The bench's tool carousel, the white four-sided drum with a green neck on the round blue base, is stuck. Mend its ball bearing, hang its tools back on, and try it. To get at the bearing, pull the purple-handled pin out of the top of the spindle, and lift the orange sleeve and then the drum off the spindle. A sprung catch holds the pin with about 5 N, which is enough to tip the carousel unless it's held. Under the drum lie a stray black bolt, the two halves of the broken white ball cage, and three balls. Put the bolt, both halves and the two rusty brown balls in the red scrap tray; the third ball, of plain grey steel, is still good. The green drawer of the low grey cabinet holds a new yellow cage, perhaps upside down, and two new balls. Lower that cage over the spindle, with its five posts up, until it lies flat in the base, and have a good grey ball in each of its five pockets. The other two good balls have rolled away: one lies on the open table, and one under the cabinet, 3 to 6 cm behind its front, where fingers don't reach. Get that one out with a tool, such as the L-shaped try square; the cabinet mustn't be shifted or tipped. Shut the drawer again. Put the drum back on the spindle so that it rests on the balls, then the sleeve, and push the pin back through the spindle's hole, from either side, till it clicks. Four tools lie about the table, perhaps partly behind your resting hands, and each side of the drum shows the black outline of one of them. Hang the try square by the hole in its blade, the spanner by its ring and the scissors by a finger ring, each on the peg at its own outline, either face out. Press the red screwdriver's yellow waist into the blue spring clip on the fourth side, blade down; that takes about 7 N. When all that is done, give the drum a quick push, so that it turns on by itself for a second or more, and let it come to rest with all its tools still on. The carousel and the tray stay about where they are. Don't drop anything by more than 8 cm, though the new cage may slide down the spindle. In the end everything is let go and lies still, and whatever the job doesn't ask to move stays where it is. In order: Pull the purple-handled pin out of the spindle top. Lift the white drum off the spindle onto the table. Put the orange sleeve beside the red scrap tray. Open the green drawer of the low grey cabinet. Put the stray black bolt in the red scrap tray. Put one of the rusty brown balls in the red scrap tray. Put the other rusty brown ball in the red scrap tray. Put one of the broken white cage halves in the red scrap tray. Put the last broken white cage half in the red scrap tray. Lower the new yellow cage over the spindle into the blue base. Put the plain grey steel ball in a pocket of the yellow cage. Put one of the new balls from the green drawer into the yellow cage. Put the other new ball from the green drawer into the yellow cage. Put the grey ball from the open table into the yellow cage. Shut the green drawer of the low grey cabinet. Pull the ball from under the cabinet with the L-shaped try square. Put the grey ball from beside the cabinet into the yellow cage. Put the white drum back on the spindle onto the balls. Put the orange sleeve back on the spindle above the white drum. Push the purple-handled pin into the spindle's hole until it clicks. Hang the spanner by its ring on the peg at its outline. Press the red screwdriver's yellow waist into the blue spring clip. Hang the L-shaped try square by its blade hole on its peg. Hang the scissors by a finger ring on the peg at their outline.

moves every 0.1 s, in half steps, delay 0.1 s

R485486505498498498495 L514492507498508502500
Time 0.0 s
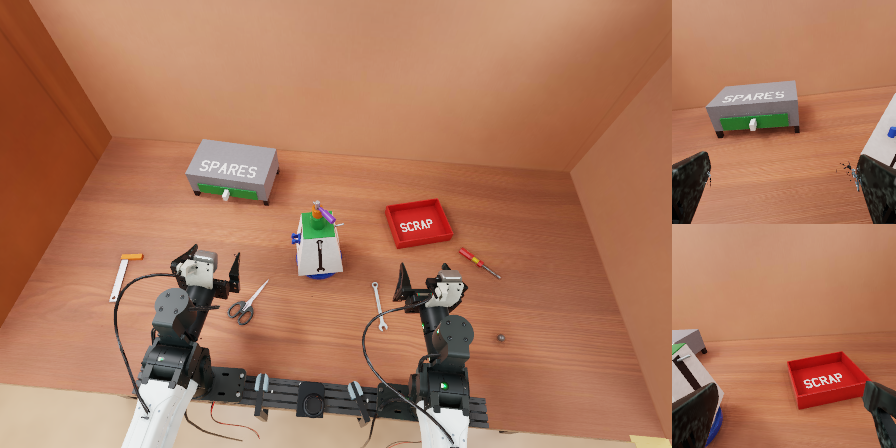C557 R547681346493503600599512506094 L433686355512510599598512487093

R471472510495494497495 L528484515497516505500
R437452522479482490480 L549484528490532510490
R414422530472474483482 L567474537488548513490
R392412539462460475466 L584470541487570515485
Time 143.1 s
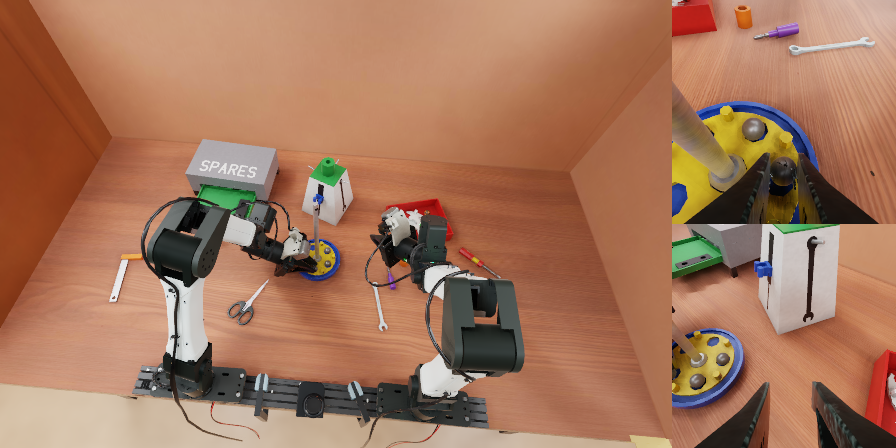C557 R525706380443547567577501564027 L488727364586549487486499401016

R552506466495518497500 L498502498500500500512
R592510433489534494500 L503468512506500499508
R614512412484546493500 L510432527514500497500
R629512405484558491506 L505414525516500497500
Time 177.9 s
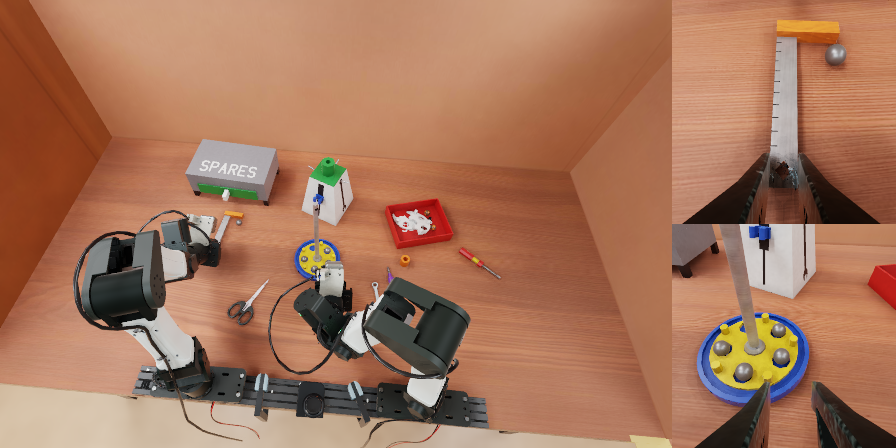C557 R497719356500542591600498500027 L415731384510573567599500486017

hold
hold
hold
hold
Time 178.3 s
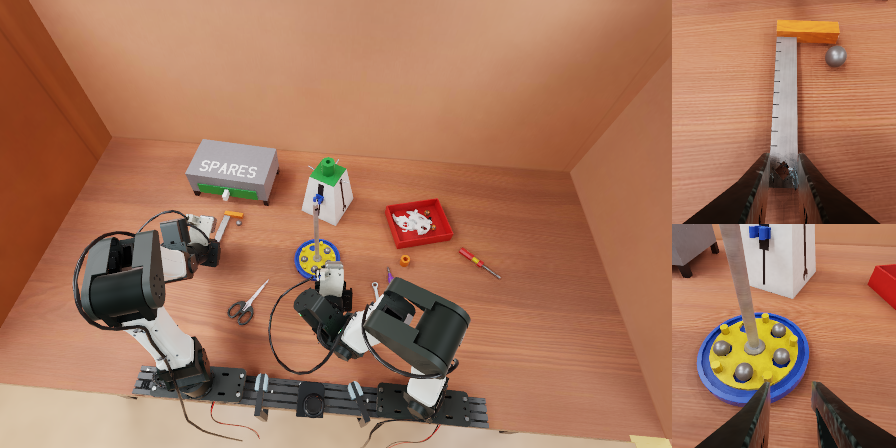C557 R497719356500542591600498500027 L415731384510573567599500485017

hold
L496464511504498499490
L494424522506500501490
L488396521506494501490
L480380521508488500490
L482404512492464491490
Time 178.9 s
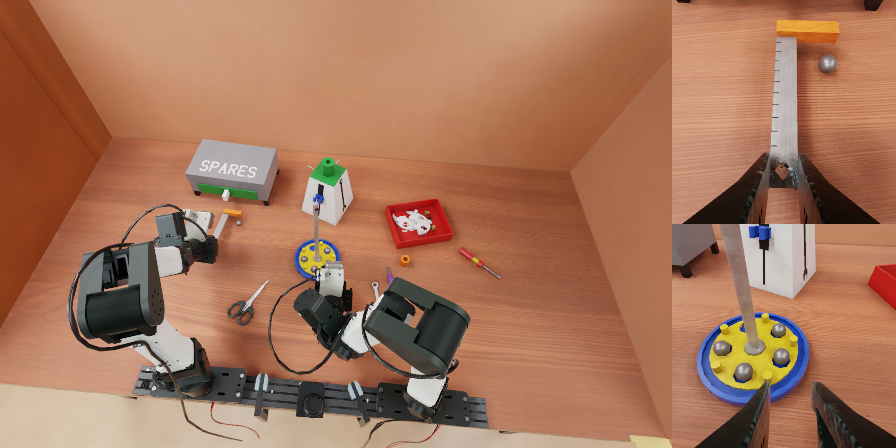C557 R497719356500542591600498500027 L415723383511575565599498485017

L485428507478440482490
L483454508465418481490
L483466508462404484490
L474472512466392493490
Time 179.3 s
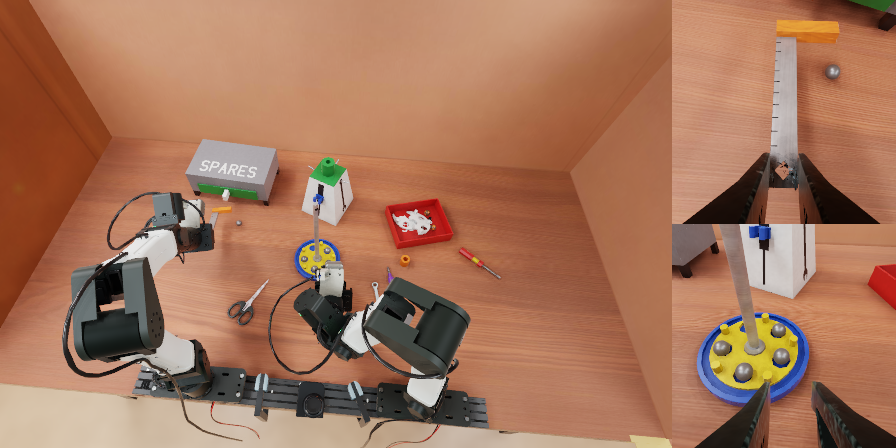C557 R497719356500542591600498500027 L414715380503586551599489512017

L468482511470386502490
L466494515479382517490
L468502521487380527490
L470510523496380540490
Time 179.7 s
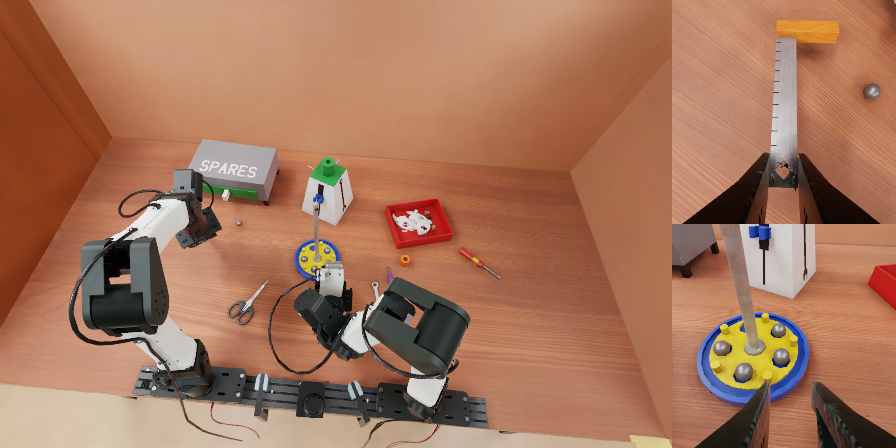C557 R497719356500542591600498500027 L413714379484595526581497559017

L470512521507382550490
L470510523522388563490
L470510523534396573490
L470508521542414573490
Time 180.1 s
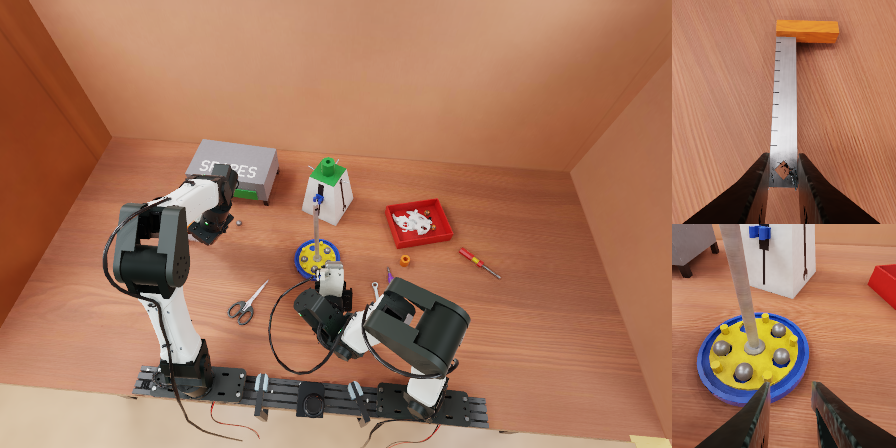C557 R497719356500542591600498500027 L412720380456590504539515591017

L470504521548432570490
L469520519538456553490
L474542520528474537490
L481546516518488525490
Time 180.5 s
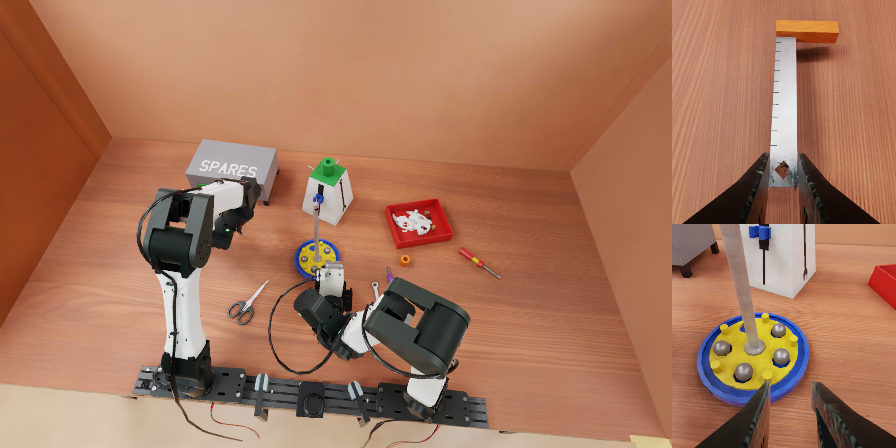C557 R497719356500542591600498500027 L410727381434575497504507600017

L487540507508496519490
L489520496501498516490
L492512491499500513490
L494510491496500511490
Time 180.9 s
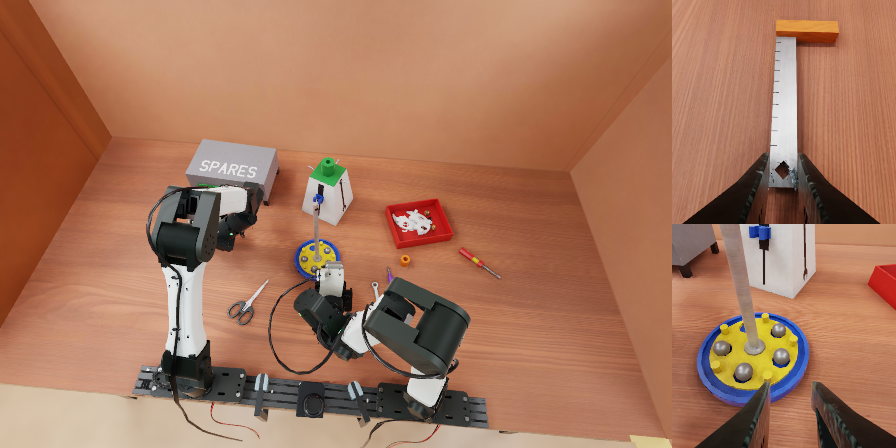C557 R497719356500542591600498500027 L408732384431572500500500600017

L496508491496500511490
L496508491496500509490
L498508492498500509490
L496506493498500509490
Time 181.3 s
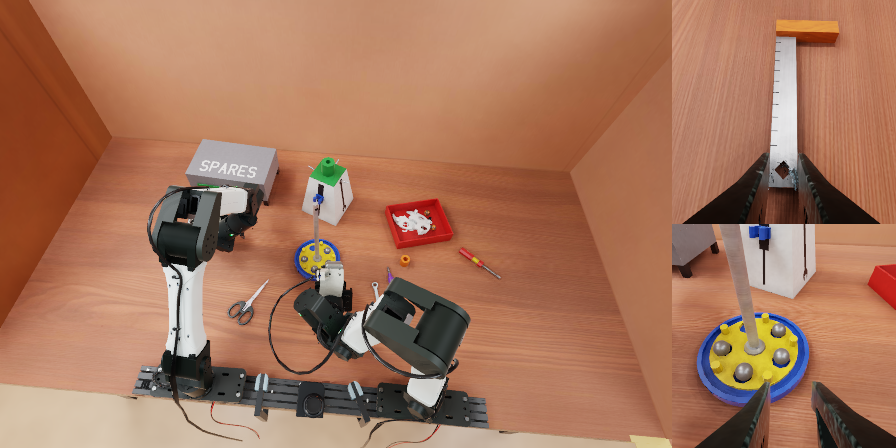C557 R497719356500542591600498500027 L408732384430571500500500600017

L499504494497502507490
L499502496
hold
hold
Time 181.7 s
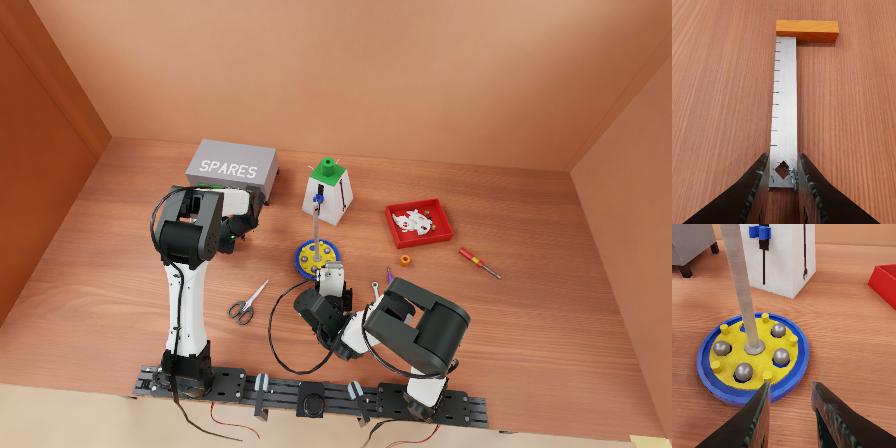C557 R497719356500542591600498500027 L408733383428569500500501600017

hold
L500498500500500500520
L500498500500500500520
L500498500500500500513
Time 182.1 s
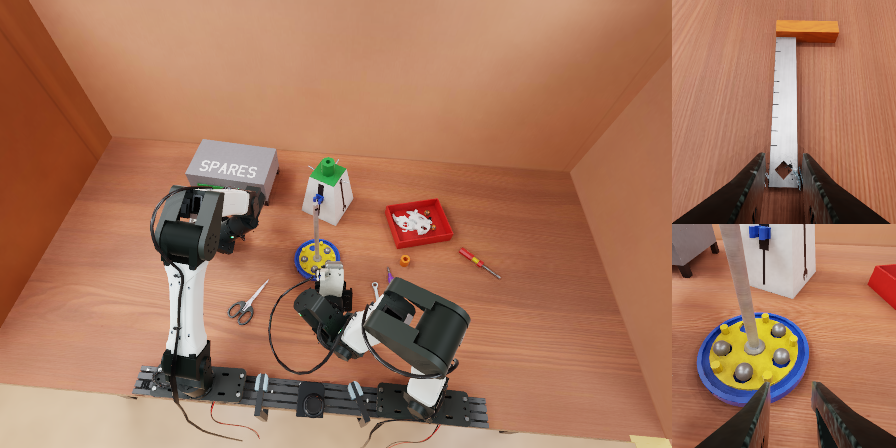C557 R497719356500542591600498500027 L408733383428569500500501600029

hold
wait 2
L503456514506500499500
L506414527514500497500
L523382548518506496515
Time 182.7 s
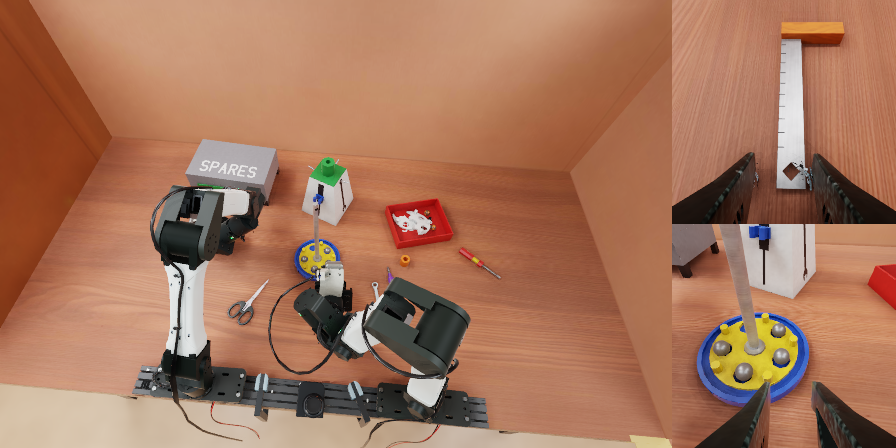C557 R497719356500542591600498500027 L407732381427569497500505600036

L541360569523510493515
L573390593517518494532
L593430609507522494526
L590482604503520495512
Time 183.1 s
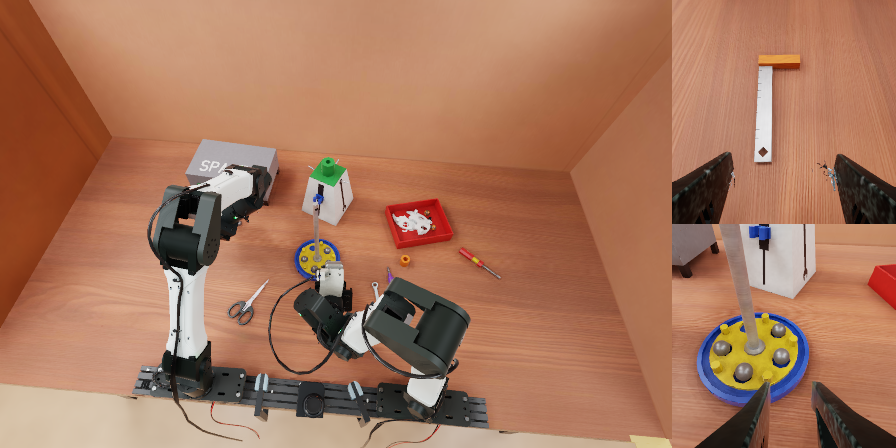C557 R497719356500542591600498500027 L415715391428569504506500600070

L573528583498516498500
L536552545496508499500
L513558524
L503534514
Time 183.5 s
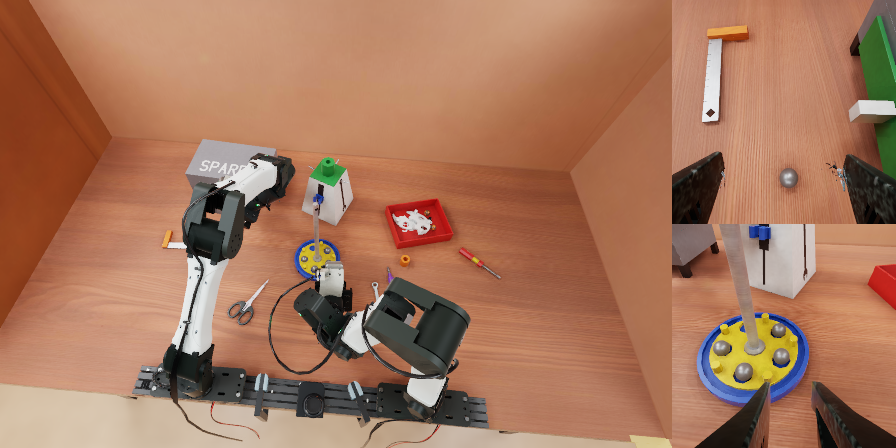C557 R497719356500542591600498500027 L425720402428569509514502599076

L499514506
L498504502
L498504502
L498504502
L498504502
L498504502
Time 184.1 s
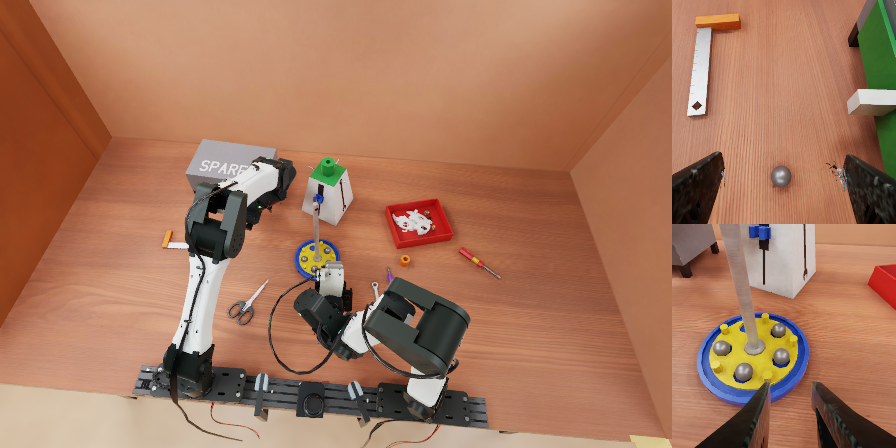C557 R497719356500542591600498500027 L426722403429569510515501599076

L500504500
hold
hold
L500520498
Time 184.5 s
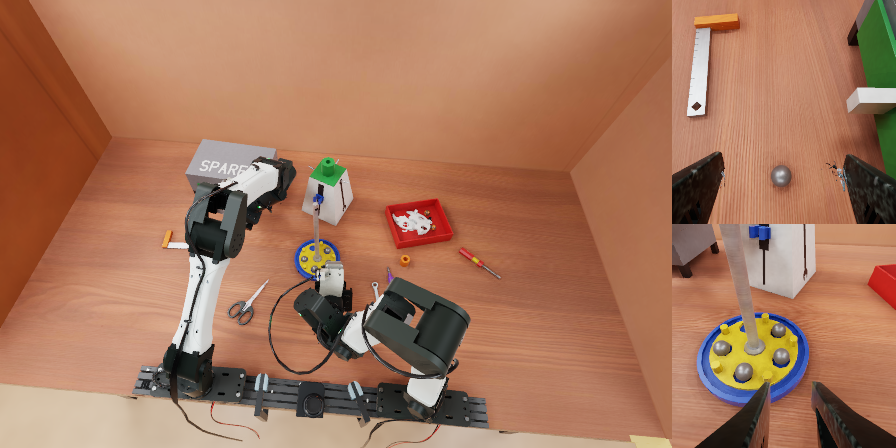C557 R497719356500542591600498500027 L426722403429569510515501599076

L502534498
L501544494
L501544494
L501534494
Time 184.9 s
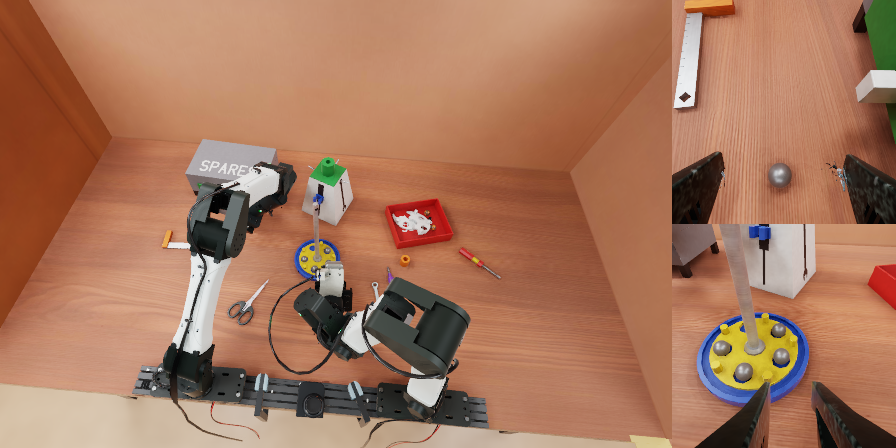C557 R497719356500542591600498500027 L426728403429570510515501599076

L499524496
L500512498
L500504498
hold
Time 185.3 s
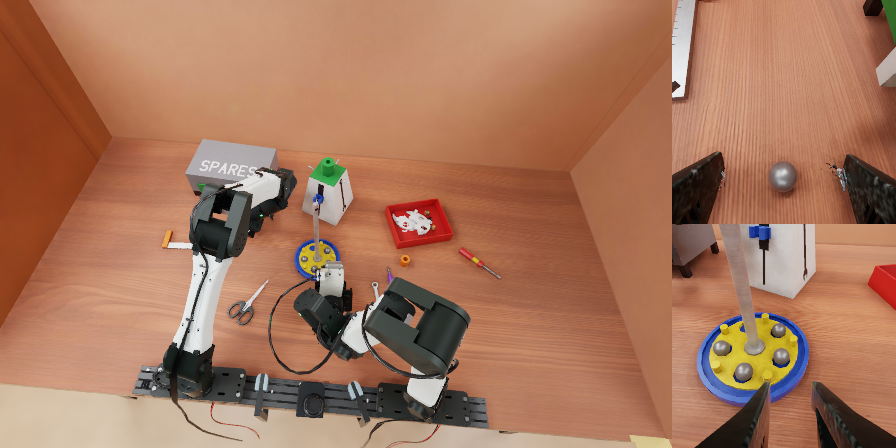C557 R497719356500542591600498500027 L426732403429570510515502599076

hold
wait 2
L500498500500500500460
L500498500500500500460
L500498502502500500460
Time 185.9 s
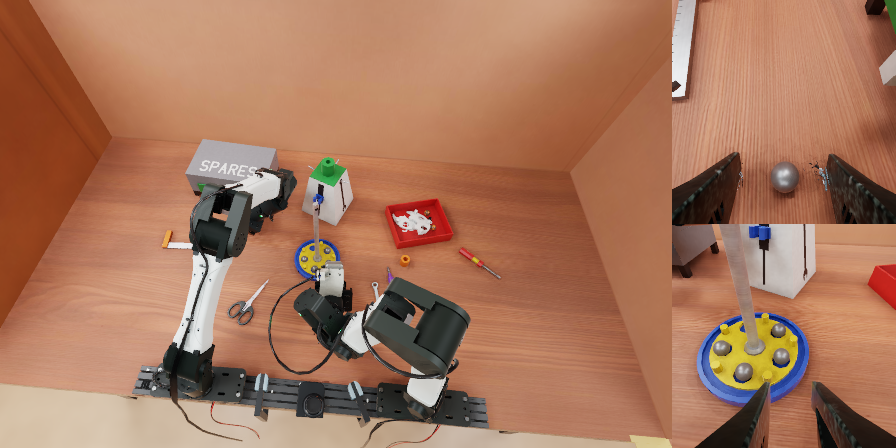C557 R497719356500542591600498500027 L426732403429570509515502599045

L500498502502500500472
L500498500500500500485
L500498500500500500493
L500498502502500500493
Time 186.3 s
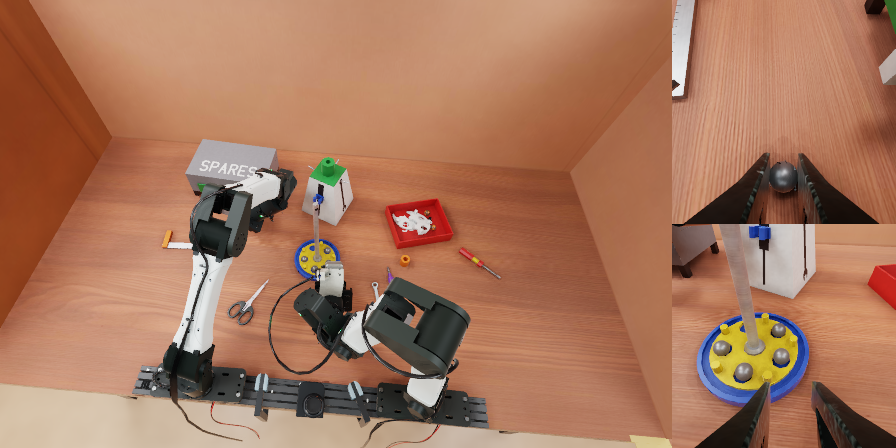C557 R497719356500542591600498500027 L426732403429570510515502599016

L500498502502500500493
L502454510506500499490
L507412521514500497490
L522396518501514485490
L539386520492526473490
L558408502471546459490
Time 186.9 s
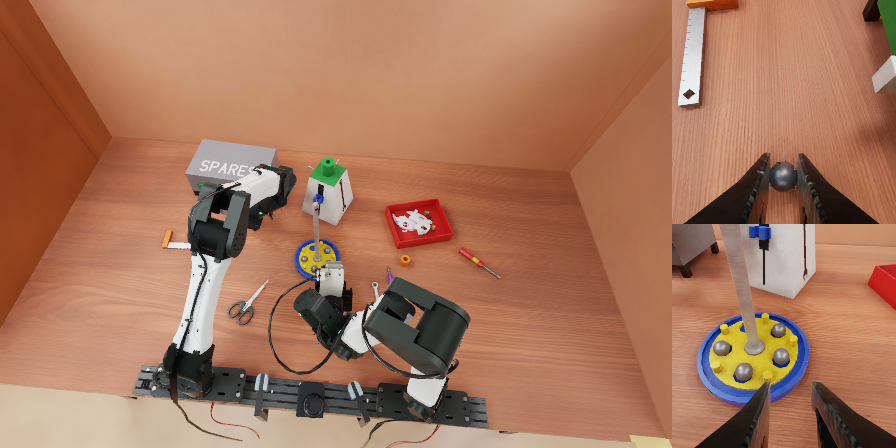C557 R497719356500542591600498500027 L427727402431572508518505598016

L570442483457562452490
L573464476454576446490
L570472473453586443490
L571474477463594442490
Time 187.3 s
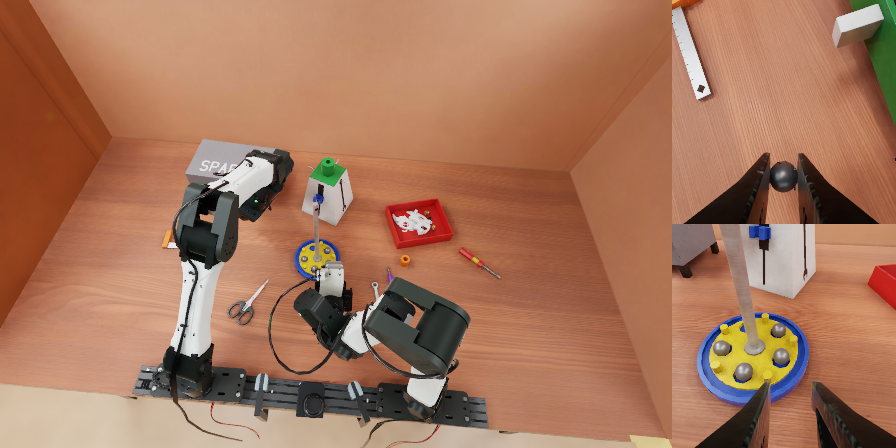C557 R497719356500542591600498500027 L435720399451587508546518587016

L572472481471598441490
L565470480480600443490
L564470482487602441490
L564470482498606443490
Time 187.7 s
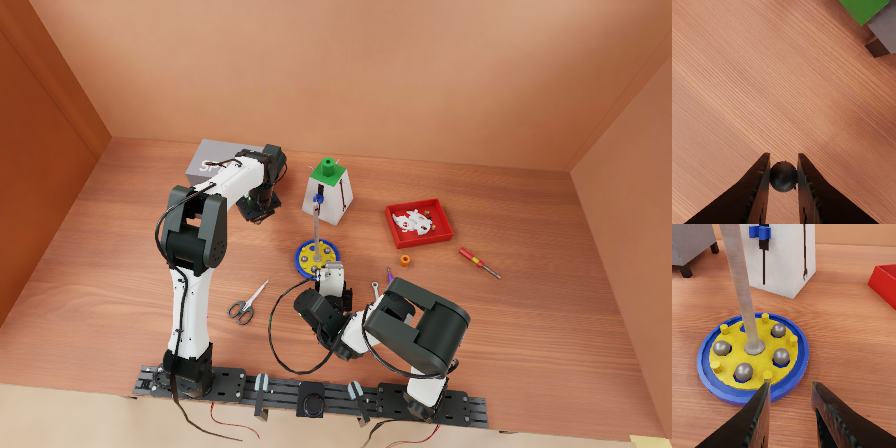C557 R497719356500542591600498500027 L446720396482598508584511554016

L566468484506606443490
L566466482515608446490
L566464484523606444490
L566462482531606446490
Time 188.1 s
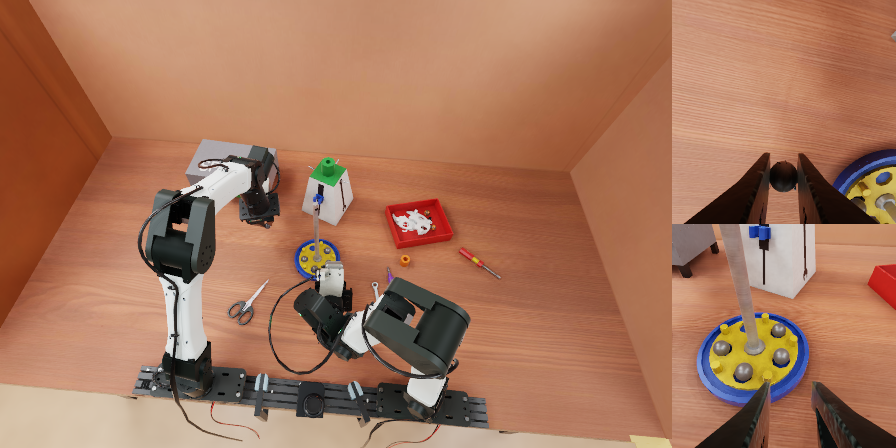C557 R497719356500542591600498500027 L455721393516598509599484501016

L566460484537604445490
L568458481546602445490
L568456483552600446490
L569456479558596447490
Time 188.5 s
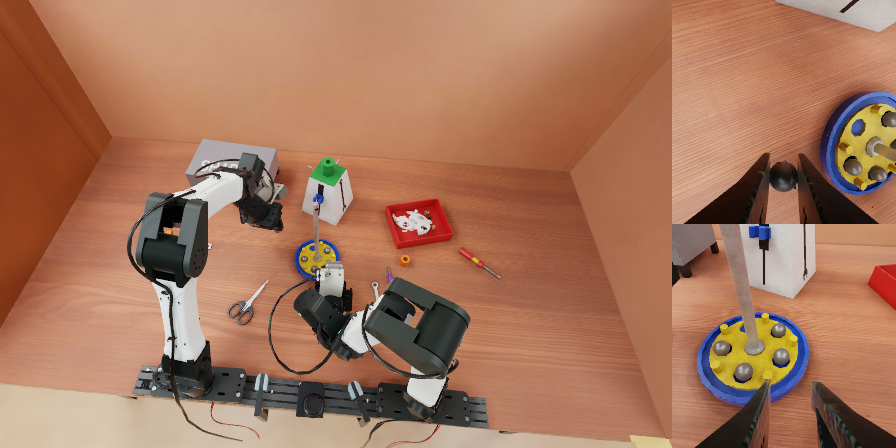C557 R497719356500542591600498500027 L463721390544589509580465452016

L569458479562592446490
L574462474566590445490
L578466471568586443490
L575468470566578445490
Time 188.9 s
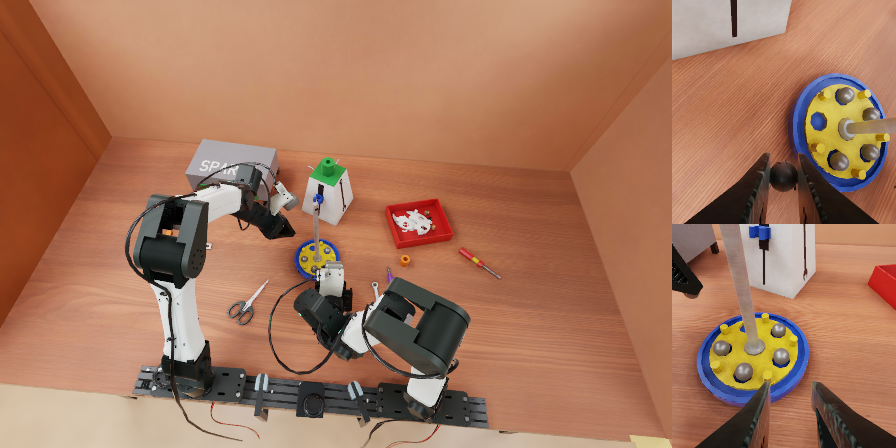C557 R497719356500542591600498500027 L472721388565575509548469418016

L574472466561570450490
L562484466550556457490
L558494465539546463490
L541506473523532473490
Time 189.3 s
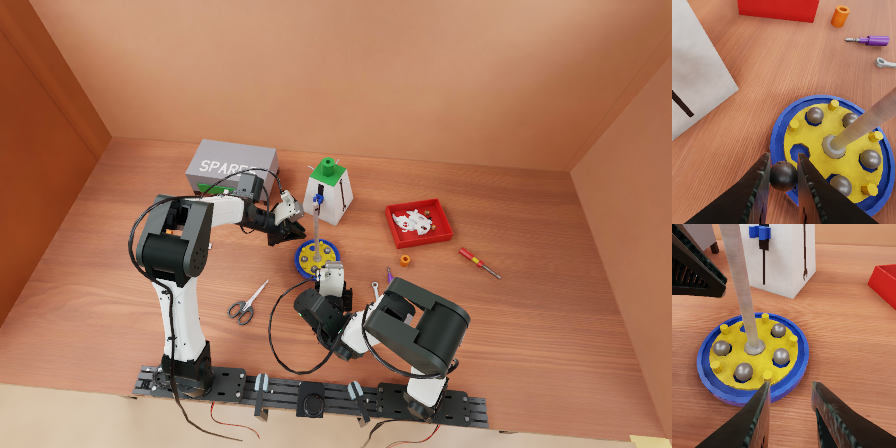C557 R497719356500542591600498500027 L481720386581558508515492401016

L526516478510520481490
L515510485503512487490
L512498487500508490490
L512488491502508489490
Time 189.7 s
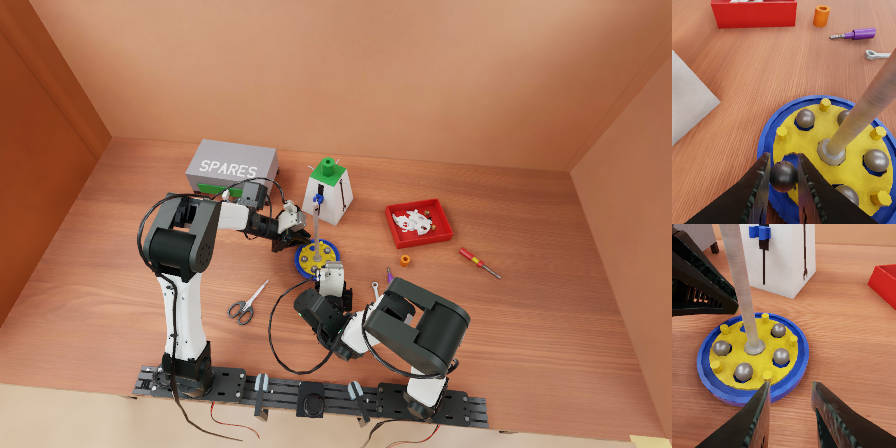C557 R497719356500542591600498500027 L484723384585553505507498400016

L513486493502508489490
L513488493502508489490
L513488493500506490490
L511490494500506492490
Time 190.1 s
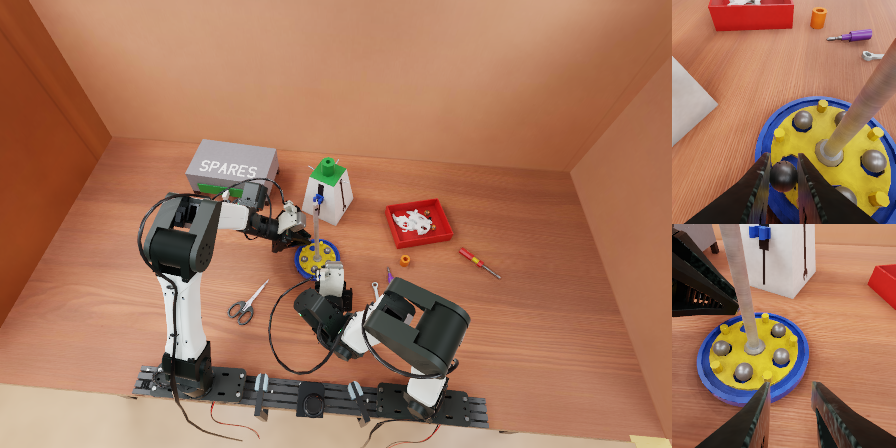C557 R497719356500542591600498500027 L484723384585552504506498400016

L507492496501504494490
L504496499
hold
hold
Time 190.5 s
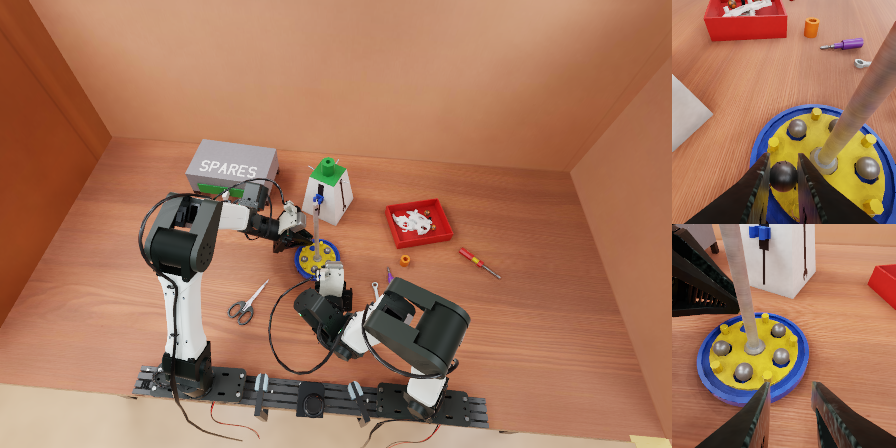C557 R497719356500542591600498500027 L485722383587549502503498400016

hold
hold
L504516501
L512532499498498502490
L509540494
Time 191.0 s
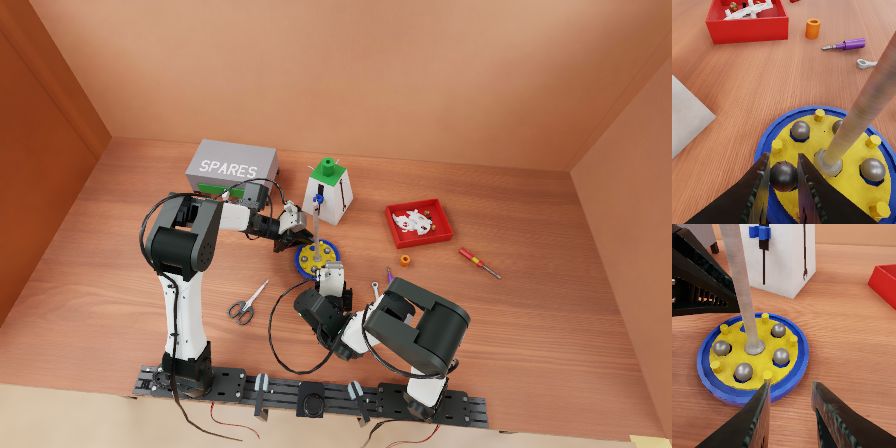C557 R497719356500542591600498500027 L486723384588548503503501400016

L504542489493498504490
L496530493493496504490
L494518493493496504490
L495510495495496503490
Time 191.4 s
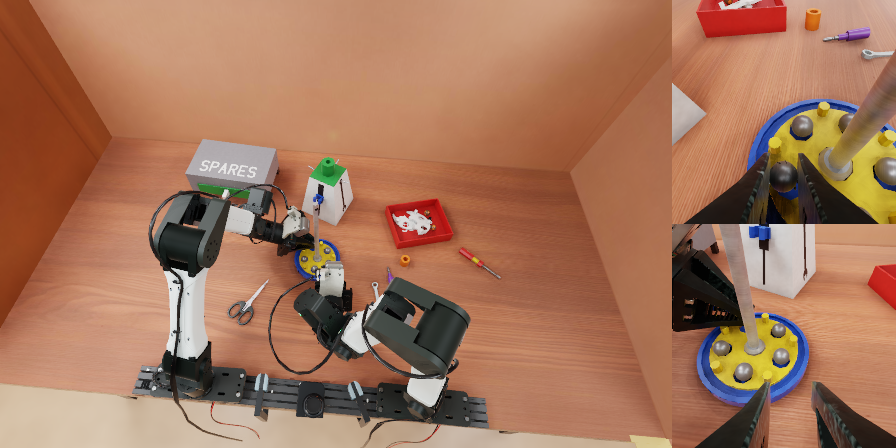C557 R497719356500542591600498500027 L488727383588548502502501400016

L495510495495496503490
L495510495495496503490
L495510495493496504490
L495510495495496503490
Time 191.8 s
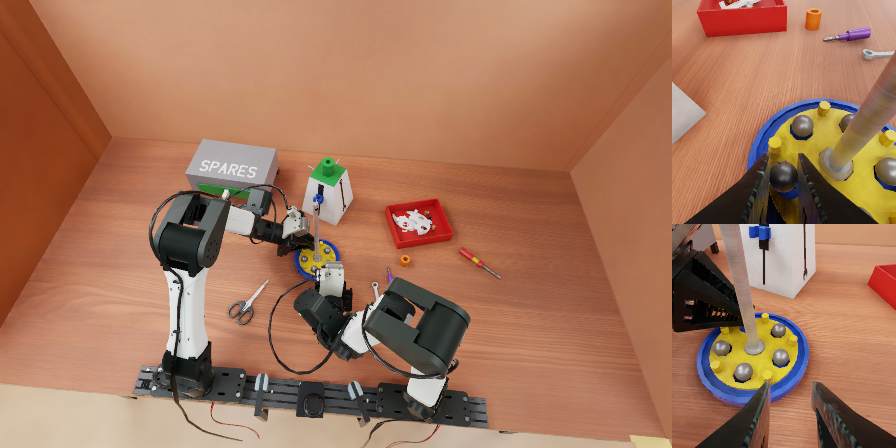C557 R497719356500542591600498500027 L488727383588548503502501400016

L495508495495498503490
L495508495
L495508497
L495508497
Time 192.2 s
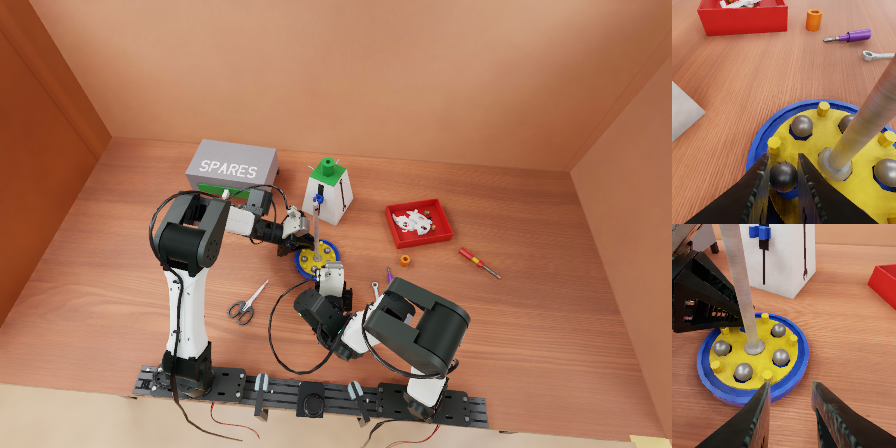C557 R497719356500542591600498500027 L488727383588547502503500400016

L496506499
L496506499
L496506499
L496506499
L496506499
R519482504493488514508 L498506498501498504514
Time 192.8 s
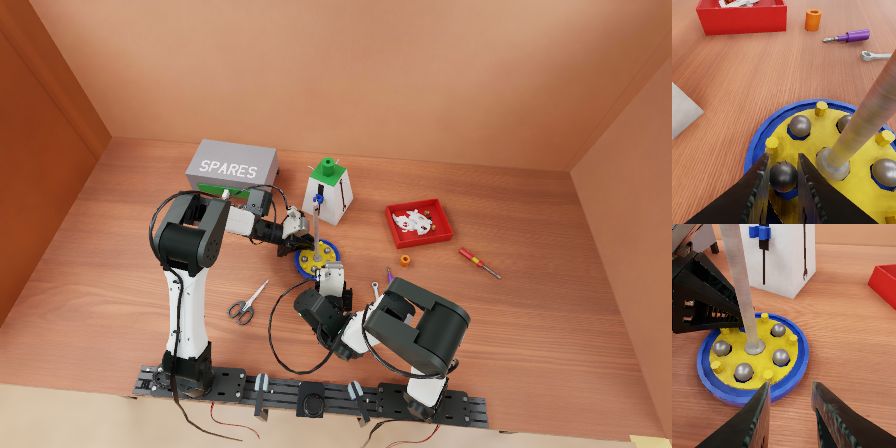C557 R497719356500542591600498500027 L488727383588547502503499400016

R540464506483478526508 L498506498501498504512
R551442510485454546520 L499474513507498503508
R538438506492430559516 L502438528513498501500
R523454495507406552523 L500424531516498501500
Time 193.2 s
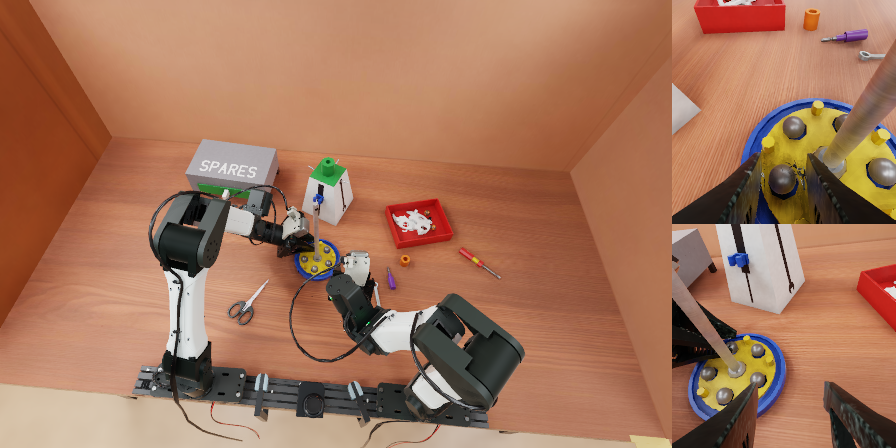C557 R510709360489543590598517504046 L487728382587549501503496400028

R500468482519390543516 L502400540525500495500
R491462475540380526512 L500392549527502490500
R495448475556376515505 L496398550524502489500
R504446462565376496500 L479410566520502490500
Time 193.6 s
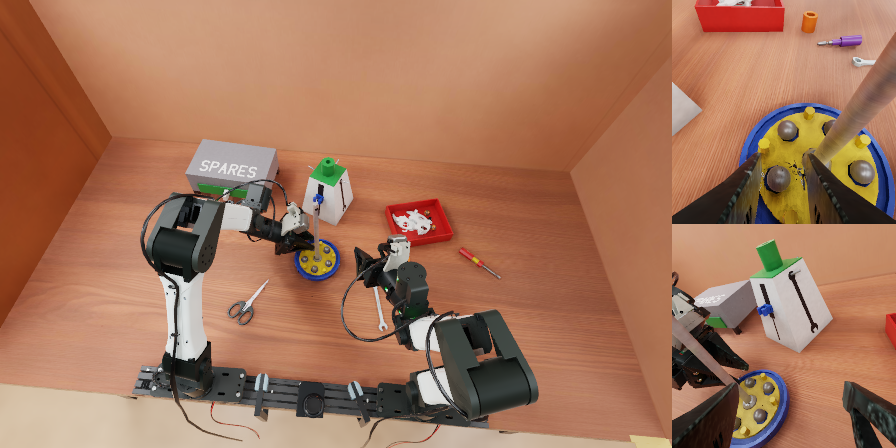C557 R520699367454521586586534537068 L486723382586551501504494400028

R511442455568380485500 L464418579518502490500
R509440455561396481500 L475384602530492498506
R501460449544414478500 L490364608538482506506
R485482448523440483500 L510374584534454513517
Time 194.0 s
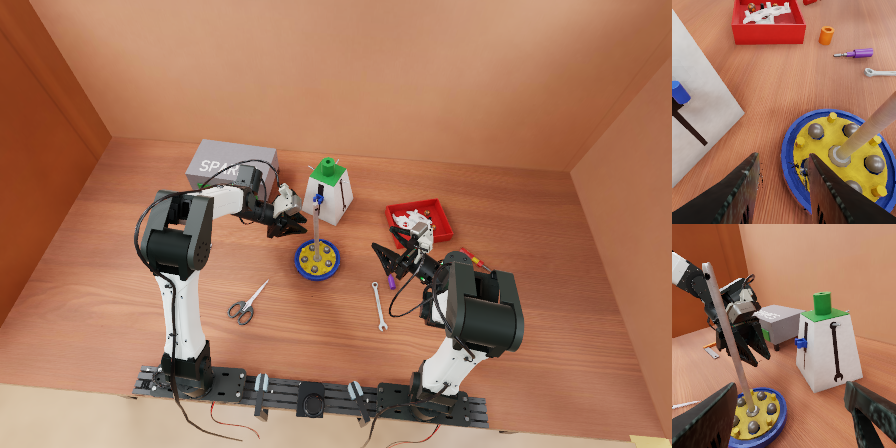C557 R527689367423500563563511577069 L481714391585553505508497400032

R483496461512460489500 L517378568532428514514
R486500474509476494500 L522390546522408497517
R493494487509484496500 L521416541510398481511
R496496493505490497500 L512442547502396463505
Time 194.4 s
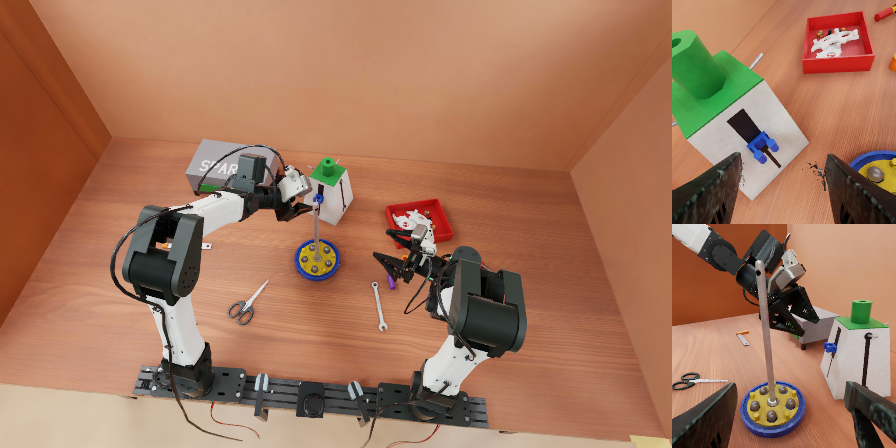C557 R525687362412500548548503588069 L486697402573549548543522412057

R499500496502492498500 L505450554503398448500
L502444559506410441500
L503440563507422439500
L503466563503446454500
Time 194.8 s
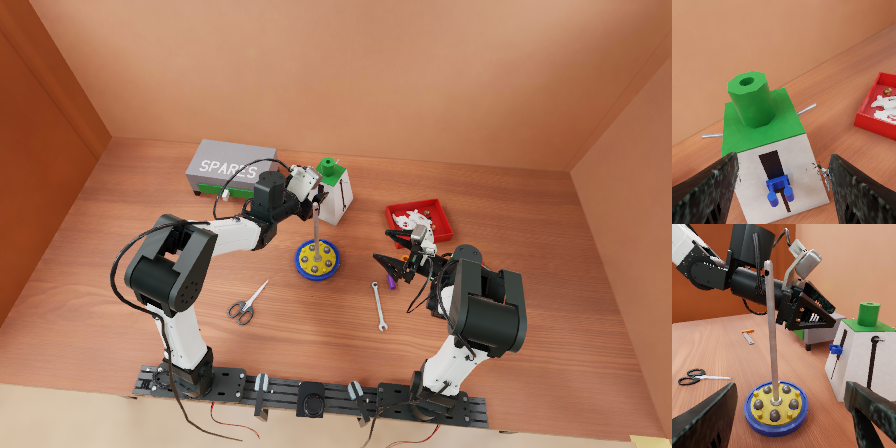C557 R525687362411500545545502589069 L490690408558530576576514437057

L505488560500464469500
L503474551504478481500
L506448538511488483500
L509438525514494487500
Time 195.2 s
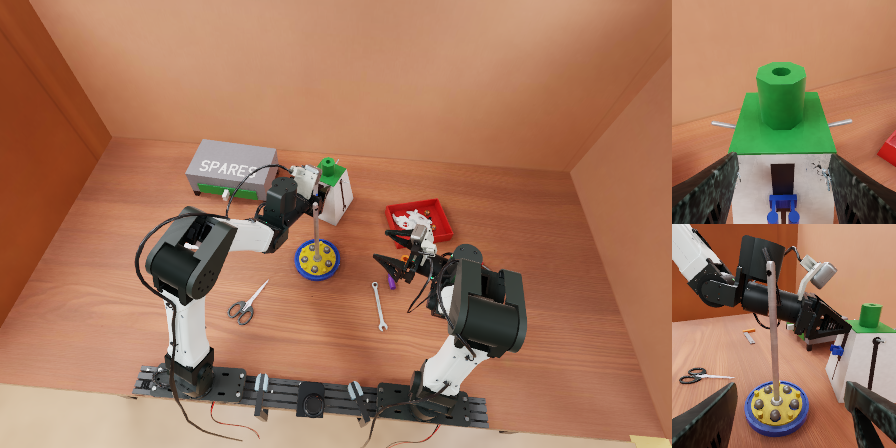C557 R525687361410500544544501590069 L489696414546528584588502452057

L512440520514498489500
L514442517514498491500
L514442517514500491500
L511454514511500494500
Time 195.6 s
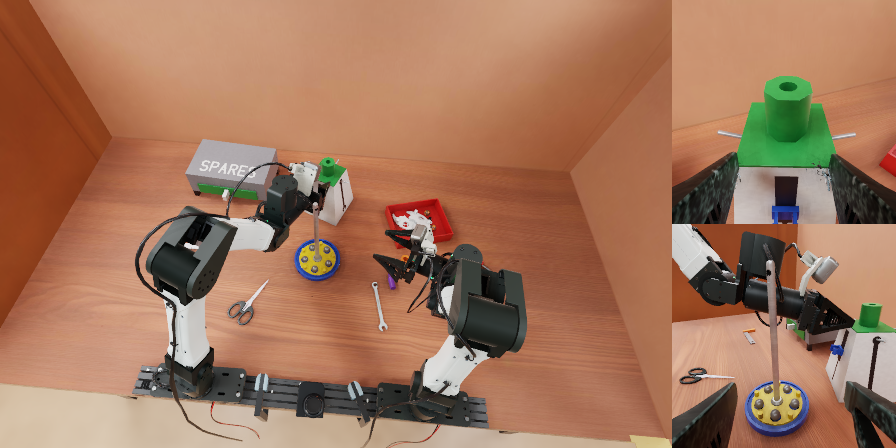C557 R525687361410500544544501590069 L490693416545525586589501454057

L506474507507500496500
L502484502
L502492500
L500496500
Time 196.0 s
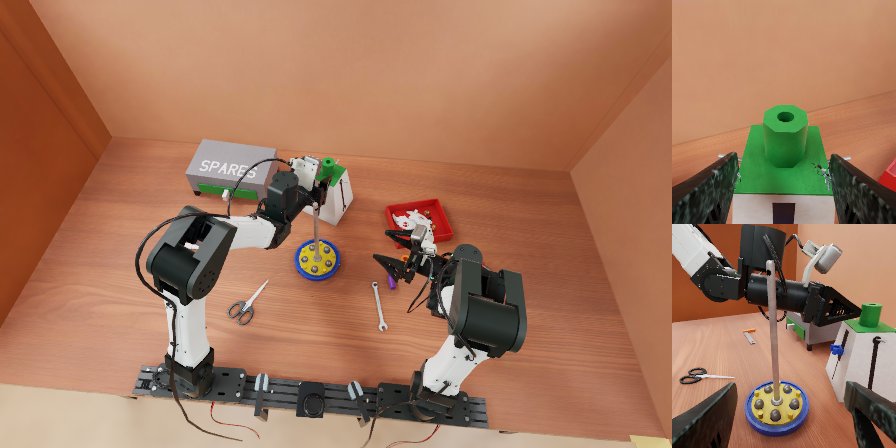C557 R525687361410500544544501590069 L491689417545521587589500454057

L500496500
L500496500
L500496500
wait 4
L507504515
L514512530498500500500
L519520541
L521538541495500503500
